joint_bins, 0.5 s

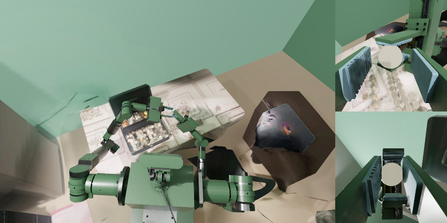R joints 104 -102 -91 -96 98 51 4, 472 -49 261, 49 74 46, 25 39 -89, 23. L joints -130 -91 127 -116 -57 77 29, 470 -28 267, 12 -92 -38, -96 -1 -29, 46. Camera -160 -31 1245, 54 2 -84, 6 -100 1

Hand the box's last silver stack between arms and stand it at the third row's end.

128 128 128 128 128 128 128 0 111 139 109 117 104 144 116 207
